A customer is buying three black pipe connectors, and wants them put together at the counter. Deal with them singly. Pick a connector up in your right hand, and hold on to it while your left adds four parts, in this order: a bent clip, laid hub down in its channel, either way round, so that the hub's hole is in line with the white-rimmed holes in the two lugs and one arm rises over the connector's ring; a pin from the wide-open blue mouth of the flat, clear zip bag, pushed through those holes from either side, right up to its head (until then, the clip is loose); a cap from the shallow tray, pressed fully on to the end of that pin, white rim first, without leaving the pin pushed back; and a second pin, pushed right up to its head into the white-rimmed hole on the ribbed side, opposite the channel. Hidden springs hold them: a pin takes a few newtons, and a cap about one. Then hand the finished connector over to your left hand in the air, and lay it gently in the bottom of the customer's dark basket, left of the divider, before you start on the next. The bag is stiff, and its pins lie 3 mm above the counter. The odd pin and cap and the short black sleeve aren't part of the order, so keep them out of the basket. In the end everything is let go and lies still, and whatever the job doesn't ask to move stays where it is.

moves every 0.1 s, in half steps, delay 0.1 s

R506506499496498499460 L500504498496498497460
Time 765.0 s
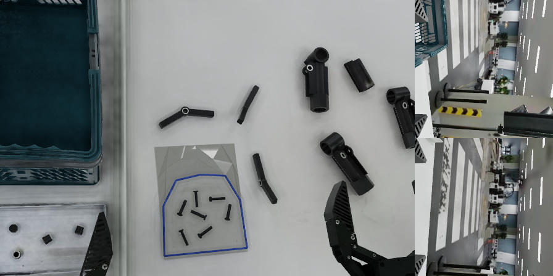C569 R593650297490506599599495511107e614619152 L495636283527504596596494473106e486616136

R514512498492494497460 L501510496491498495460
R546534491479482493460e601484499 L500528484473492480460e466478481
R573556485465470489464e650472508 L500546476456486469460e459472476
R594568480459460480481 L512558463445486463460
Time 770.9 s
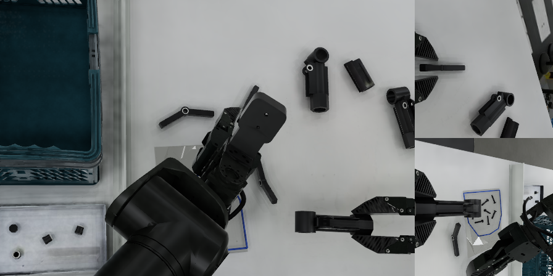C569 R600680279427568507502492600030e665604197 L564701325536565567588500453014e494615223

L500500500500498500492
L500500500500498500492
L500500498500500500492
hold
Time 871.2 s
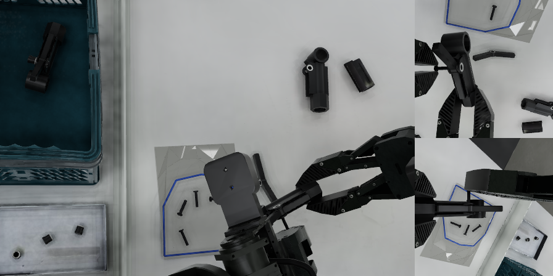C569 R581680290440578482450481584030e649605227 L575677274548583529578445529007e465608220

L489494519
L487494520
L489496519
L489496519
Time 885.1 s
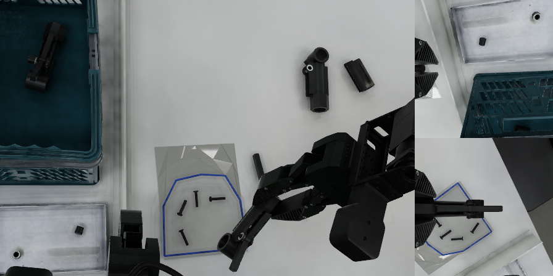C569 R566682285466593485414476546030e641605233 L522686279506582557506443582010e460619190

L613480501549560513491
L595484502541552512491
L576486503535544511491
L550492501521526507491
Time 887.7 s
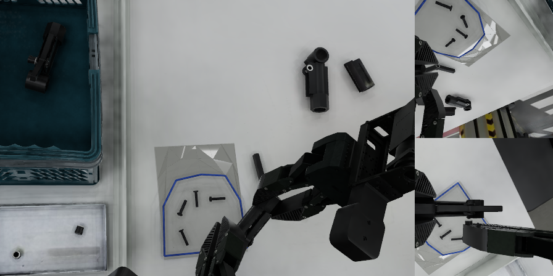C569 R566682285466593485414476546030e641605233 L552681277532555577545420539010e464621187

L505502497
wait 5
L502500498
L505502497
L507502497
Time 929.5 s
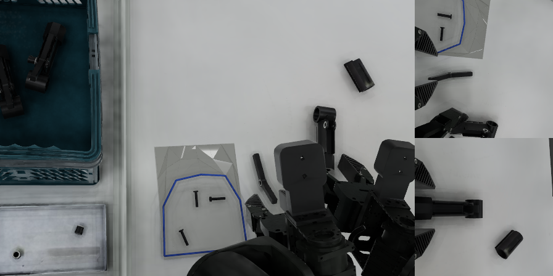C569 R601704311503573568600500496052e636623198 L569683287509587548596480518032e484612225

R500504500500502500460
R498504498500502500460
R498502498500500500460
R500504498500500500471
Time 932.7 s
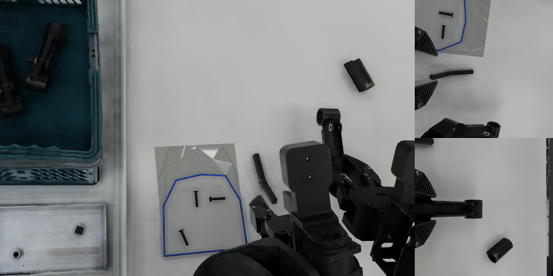C569 R599693307492575566599500513030e646618197 L571682287509588548596480518032e485612226

R487434516501420494490 L533502499
R480432515503416494490 L513530510e517496507
R474438512501410494490 L498542512e511498506
R466446509499406494490 L500536510
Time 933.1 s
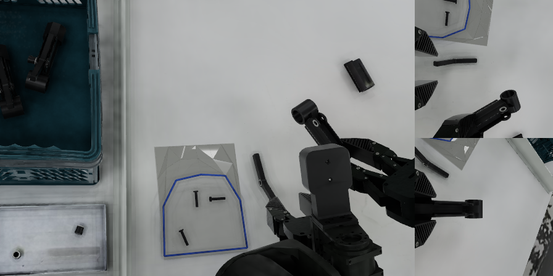C569 R594681308457576549575499567030e662603210 L576684287509587548596480518032e490612227

R463460507501406494490 L499520504
R457474506501408494490 L498508500
R450486499499414494490
R447486502501418496490 L502504498
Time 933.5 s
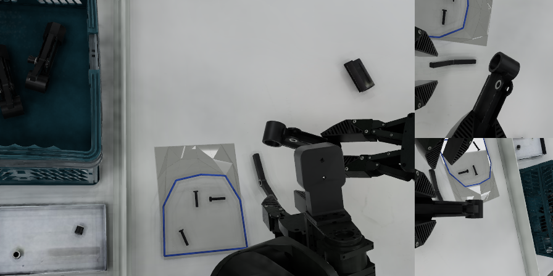C569 R585675306439578510515499599030e659595226 L576687288509587548596480518032e491612227

R453488503501426496490 L502502498
R459492504499434496490
R473492508500458498490
R486494510502480500490
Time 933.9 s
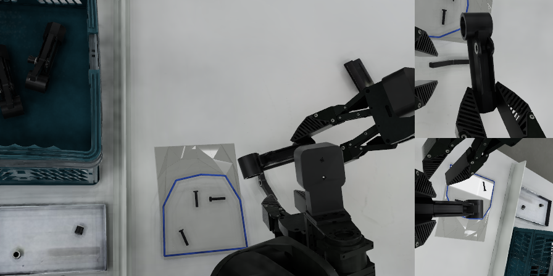C569 R576674304443579478464500593030e642594242 L576687288509587548596480518032e492612227

R501496506500494500490
R497496504
R497496504
R496496501
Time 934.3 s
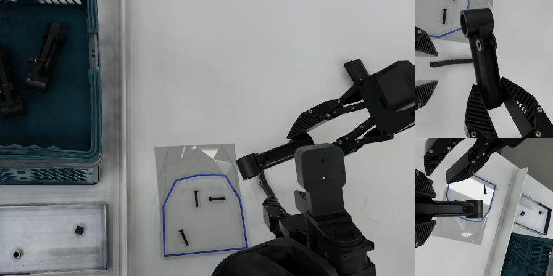C569 R576674305445580475459501591030e637593246 L576687288509587548596480518032e492612227

R496496501
R496494501
R496494501
R496494501
R496494501
R496494501
R498496502
hold
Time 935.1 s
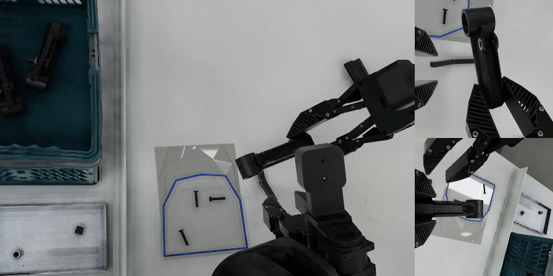C569 R575674305445580475459501591030e637593246 L576687288509587548596480518032e492612227

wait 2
L500508500
L500516500
L502532500
L504542501
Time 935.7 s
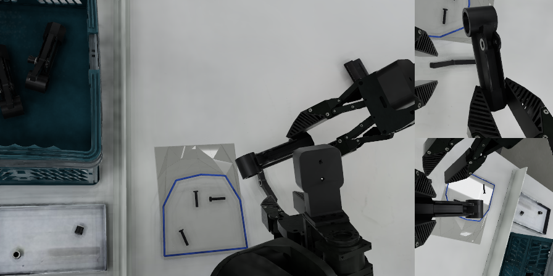C569 R575673305445580475459500591030e637593246 L576689288509587548596480518032e493612227

L502546502
L501544506
L500538510
L501532508
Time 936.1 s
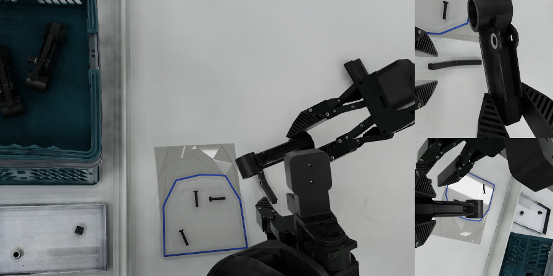C569 R575673305445580475459500591030e637593246 L577698289509587548596480518032e496613225

L499520504
L500512502
L502506502
hold
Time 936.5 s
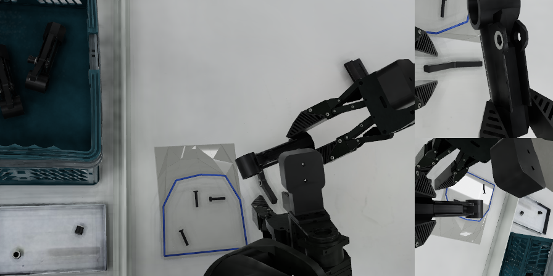C569 R575673305445580475459500591030e637593246 L577701291509587548596480519032e498614225

L502500498500500500469
L502500498500500498469
L500500498500500500477
L500500500500500500493
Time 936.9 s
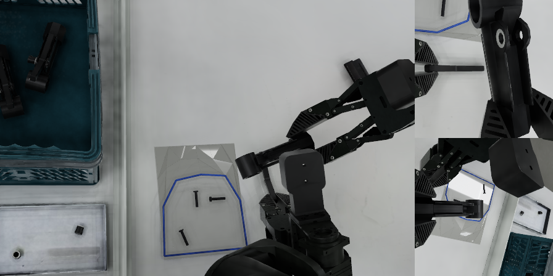C569 R575673305445580475459500591030e637593246 L577701290509587548596480519009e499614225

L500500502500500500492
L500500500500500500492
L500498500
L502492500
L500488500
L498472498
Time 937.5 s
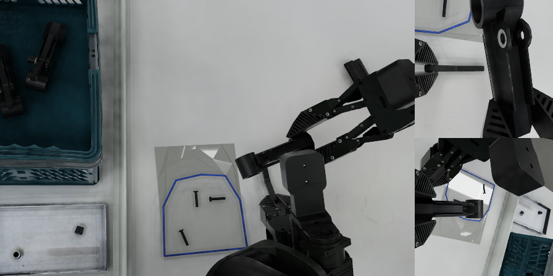C569 R575673305445580475459500591030e637593246 L577701290508588548596481519009e498614225

L496454497
L496440487502510502492
L489434478501520504492
L474418458504538513492
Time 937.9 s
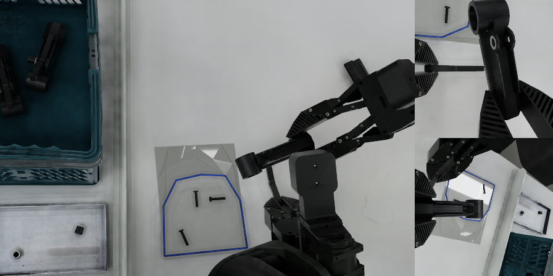C569 R575673305445580475459500591030e637593246 L576692287509588547597482515009e492612227

L464402440506554517492
L457396449510568516493
L450394466514574514493
L444416520524578504493e390410518
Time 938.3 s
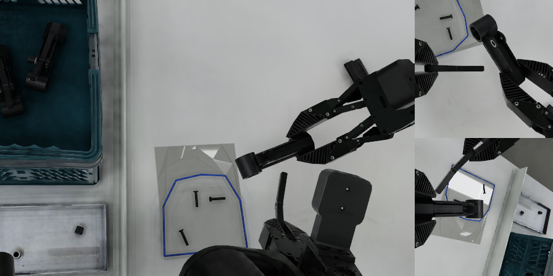C569 R575673305445580475459500591030e637593246 L568675276518588545596494474009e474602232

L448436563528582490493e391410500
L438462588526566488493
L458474564517540492493
L461486561513538492493
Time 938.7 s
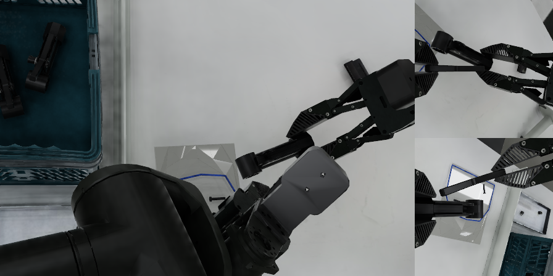C569 R575673305445580475459500591030e637593246 L559664286546577543570498429009e455586233

L477492543511534492493
L457492560513532494493
L470490554514542490493
L466502550511524494493
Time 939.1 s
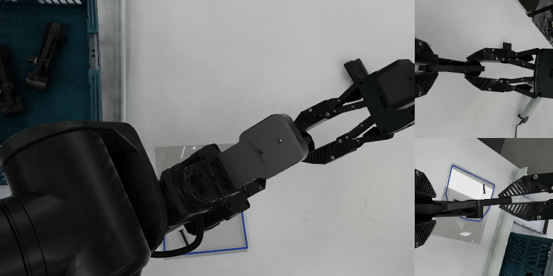C569 R575673305445580475459500591030e637593246 L555662296563570534547501412009e450581231

L482518524504508499493
L500520502
L502514498
L500506498
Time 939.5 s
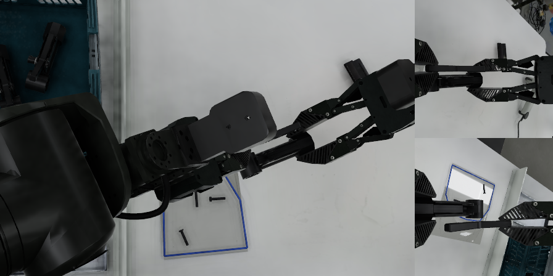C569 R575673305445580475459500591030e637593246 L552664301566568532540503409009e450581231

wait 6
L503502494
L503502490498500502493
L509502479494500501493
L512500473493500503493
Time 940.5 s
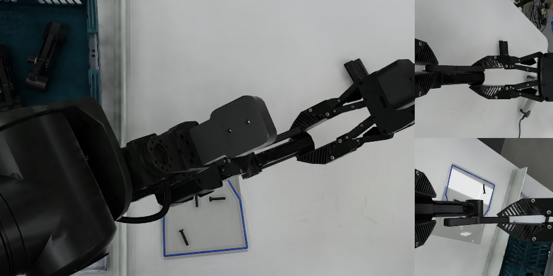C569 R575673305445580475459500591030e637593246 L552665299566568530540502408009e450581231

L513498482
L509500491
L504508499
L502516500
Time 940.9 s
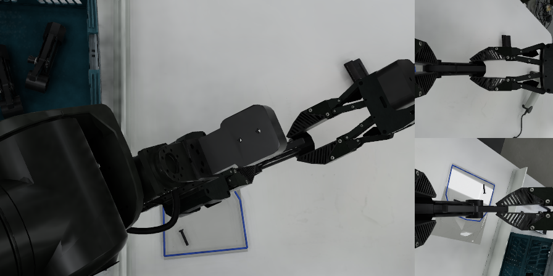C569 R575673305445580475459500591030e637593246 L554665296566570529540501408009e451581232

L502514500495500507493
L502510500492500513493
L506496503493502517492
L504494503493500521492
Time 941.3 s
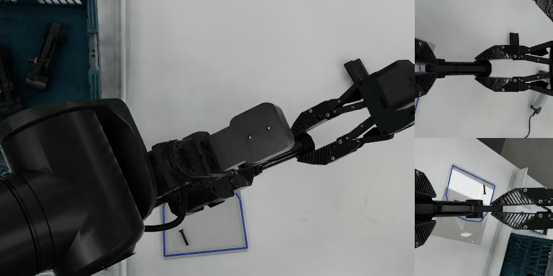C569 R576674305445580475459501591030e637593246 L554668296561575526540499408009e454580234

L502494502494500515492
L502496502497502508492
hold
hold
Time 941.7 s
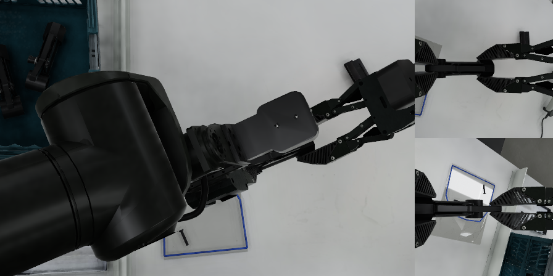C569 R575674305445580475459500591030e637593246 L555667296554581523540500408009e458577239

hold
hold
L500498498500500502514
L500498498500500502513
L496492497500500500511
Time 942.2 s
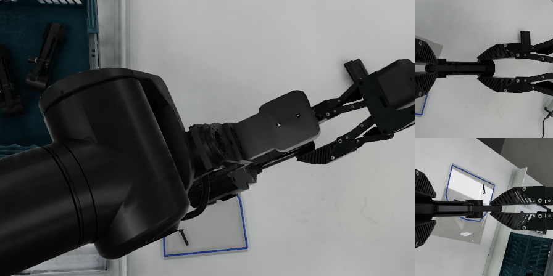C569 R575673305445580475459500591030e637593246 L555667296554581523540500408013e458577239

L492486501502500500505
L478470497
L473456494
R503502494 L476468496503508505500
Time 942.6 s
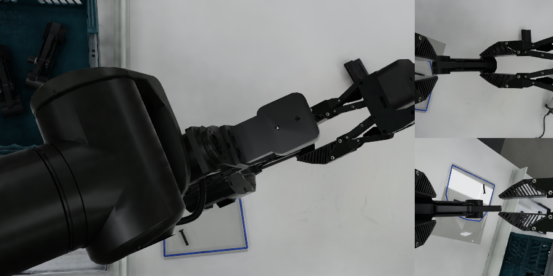C569 R575673305445580475459500591030e637593246 L552664294553582522539499408020e456575238

R505504491500496500490 L485488494506518511500
R524512473502490502490 L485514482510538526494
R539518455501486504490 L482526471515556537494
R555526442501482506490 L481534467516570545500
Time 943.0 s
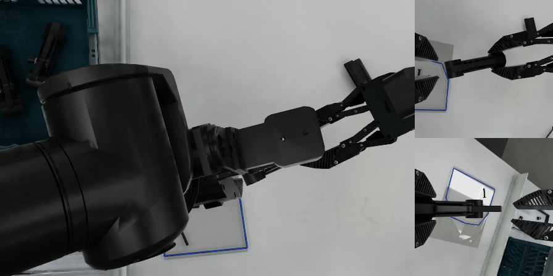C569 R578674303445579474455498589030e639594244 L548663291546587517519508402018e456569240

R552526435501480508490 L475542466517574549500
R546524450499486506490 L476558468519580551500e569472539
R536518465499490504490 L476572468520584556500e585486537
R517510482 L483584467517578551500
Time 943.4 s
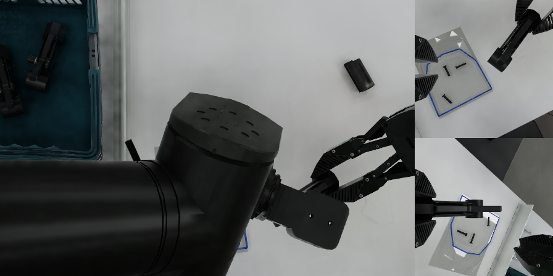C569 R587678292445577468444494583030e644596240 L544673285520597510460518410015e469562248

R507506493 L484586473515574549500
R503502496 L481578481514564543500
L484568483512556538500e570538504
L485554494509534524500e529550494
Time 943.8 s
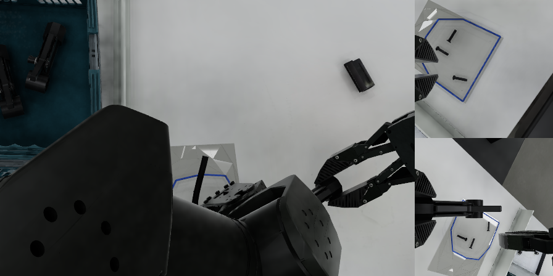C569 R588678291445576467443494582030e644596240 L542689281494598519417506444015e489563253

L494550487500514510500
L496534497
L502524500e485538490
L500512500e479530491
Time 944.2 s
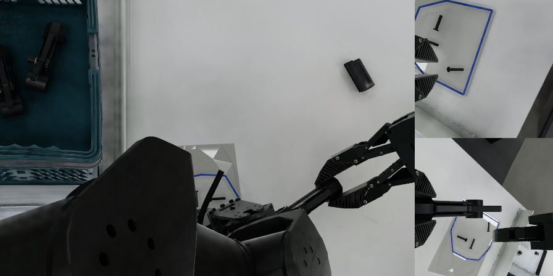C569 R588679291444576467443494582030e644596240 L540697280488597522411499454015e493570252

L501508492
L506500499
hold
hold
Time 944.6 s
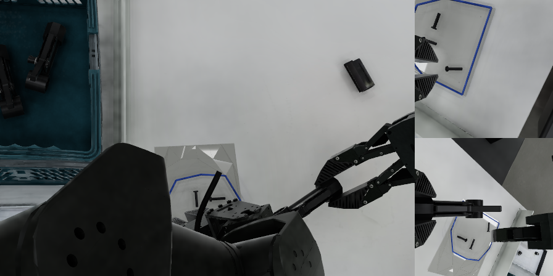C569 R588679290444576467443494582030e644596240 L540698280488597522411499454015e491573251

hold
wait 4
L500508500
L498516500
L498524498500500498500e484536487
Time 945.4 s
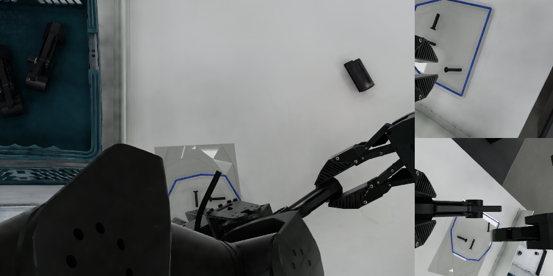C569 R588679290444576467443494582030e644596240 L540699280488597522411500454015e491574251

L498528498e480544483
L497528493
L501520496
L500512500
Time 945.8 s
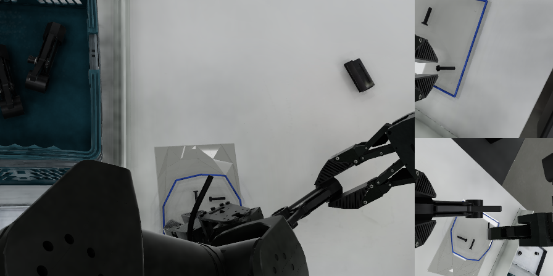C569 R588679290444576467443494582030e644596240 L540703280489597522411500454015e488581249

L502510500e488526488
L502506500e484528485
L499506494
L502500498500498500485
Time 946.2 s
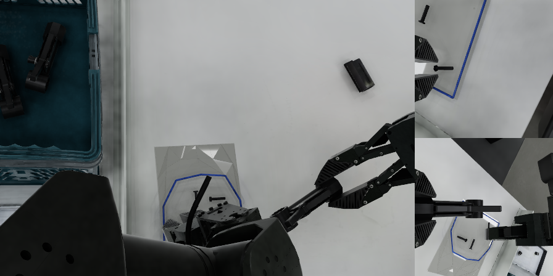C569 R588679290444576467443494582030e644596240 L540705280489597522411500454015e487584247

L500500500500498500485
L502500500500500500491e491512493
L502500498500500500494e491512493
L501502496498498500494
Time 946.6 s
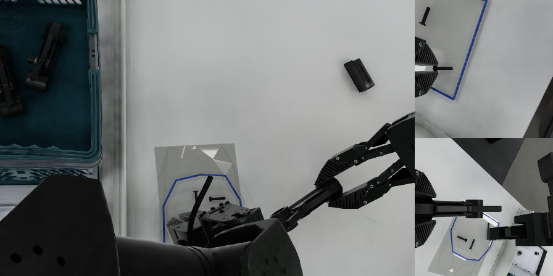C569 R588679290444576467443494582030e644596240 L540705280489597522411500454007e486585246

L500500498500500500494
hold
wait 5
L500494500
L500490500
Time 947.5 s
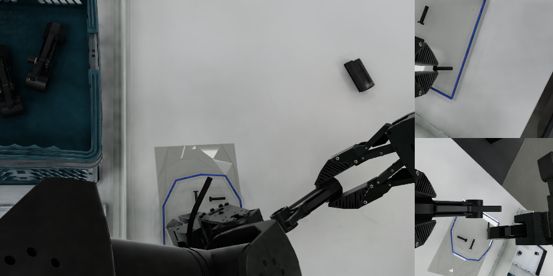C569 R588679290444576467443494582030e644596240 L540705280489597522411500454007e485586246

L502472500
L502456502e474490500
L519446511500498498494e480490501
L534446515499496496494
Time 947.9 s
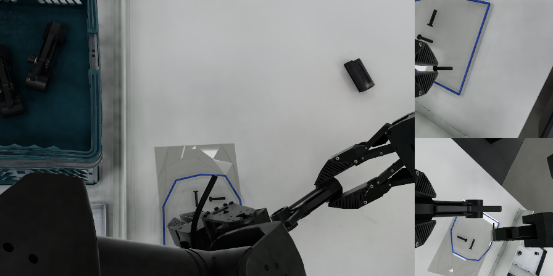C569 R588679290444576467443494582030e644596240 L540699280488597522412500453007e484584247

L566436532499494494494
L585426553501492492494
L600418563503492492494e555492510
L598418563503490492494e562496507
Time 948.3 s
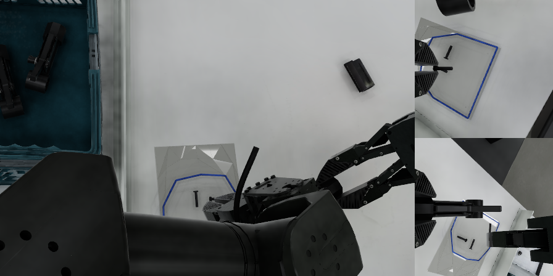C569 R588679290444576467443494582030e644596240 L552687287490597521414502449007e489581248

L590432550501490492494
L571444539499492494494
L546466519
L528484502e515516494
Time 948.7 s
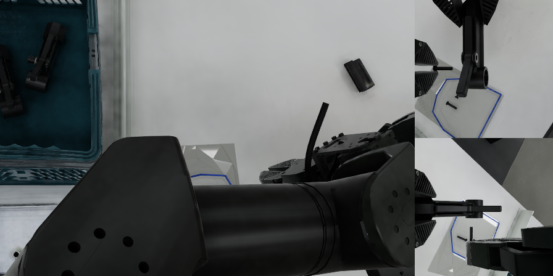C569 R588679290444576467443494582030e644596240 L568674295493598520417506444007e499580249

L516498488e505522491
L513502484
L507500491
L505498497
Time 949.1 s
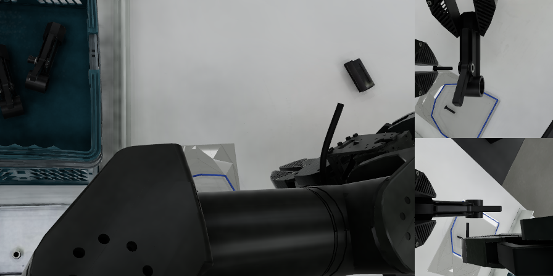C569 R588679290444576467443494582030e644596240 L570673294493598521417506444007e501582249

L504498499
L504498499
hold
hold
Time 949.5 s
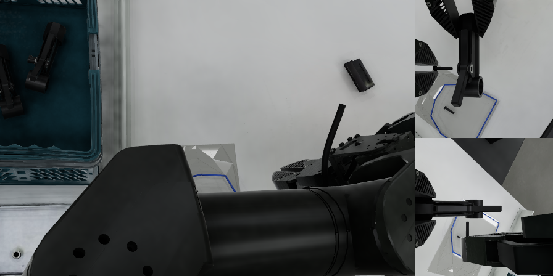C569 R588679290444576467443494582030e644596240 L571673294493598521417506444007e501582249

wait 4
L503500496
L503500492
L506502489
L508500489
L508500489
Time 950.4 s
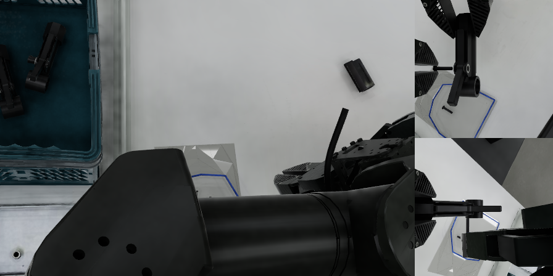C569 R588679290444576467443494582030e644596240 L571673293493598521417506444007e501583248

L508502489
L505502493
L505500493
L503500496
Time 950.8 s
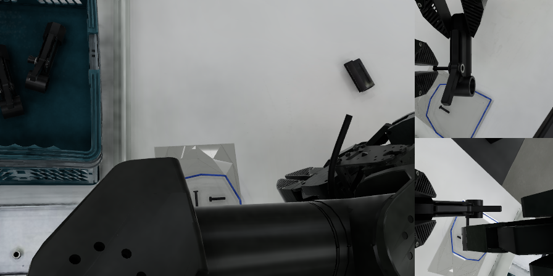C569 R588679290444576467443494582030e644596240 L572673291493598521417506444007e501585247

hold
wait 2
L502500498
L503500496
L506500489
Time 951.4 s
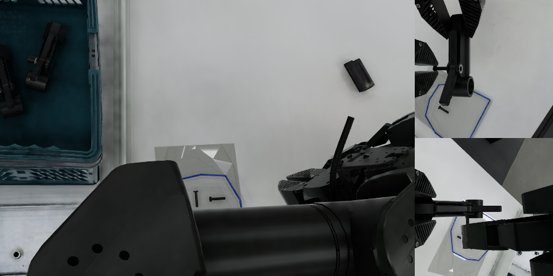C569 R588679290444576467443494582030e644596240 L573673291493598521417506444007e501587247

L508500485
L513502482
L515502478
L515504478
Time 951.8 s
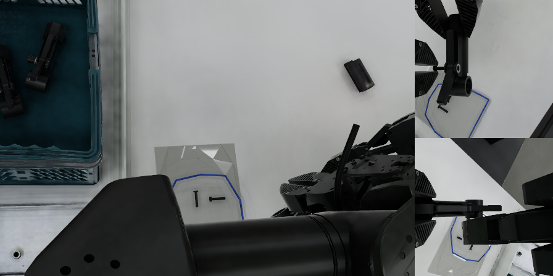C569 R588679290445576466443494582030e644596240 L573673290492597522417506444007e501590245

L513502482
L505500493
L502500500
hold
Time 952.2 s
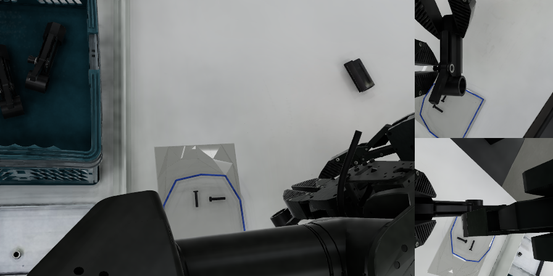C569 R588679290445576467443494582030e644596240 L575673288493598521418506444007e502594242

hold
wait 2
L502500498500500500514
L500498498500500500507
L500498502500500500505
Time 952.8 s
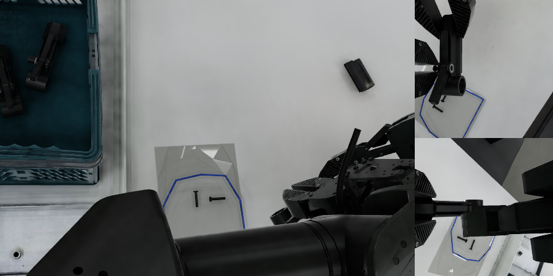C569 R588679290445576467443494582030e644596240 L575673288493598520417506444011e502594242

L495500507
L492502511496500497500
L490502513491500493500
L490504515478498485500
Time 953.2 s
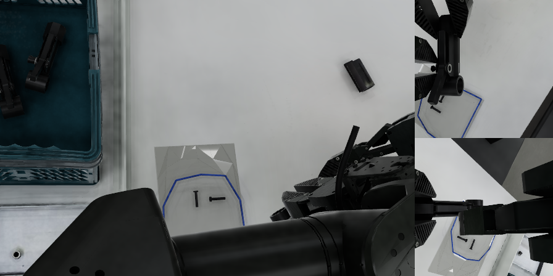C569 R588679290445576467443494582030e644596240 L575674288495598518417506445014e501594243

L492506515465500477500
L489504521467498477500
L487504522473498480500
L492502513486498488500
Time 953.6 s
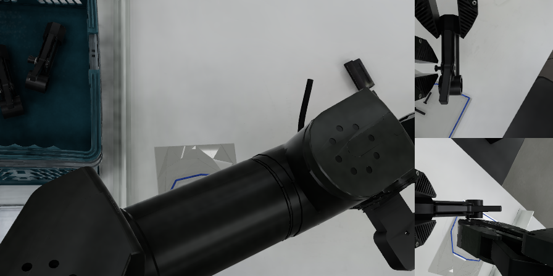C569 R588679290445576467443494582030e644596240 L574675289511599495417506445014e498592244

L492500513
L500500500500500500487
L503500496500500500487
L505500491500500500491
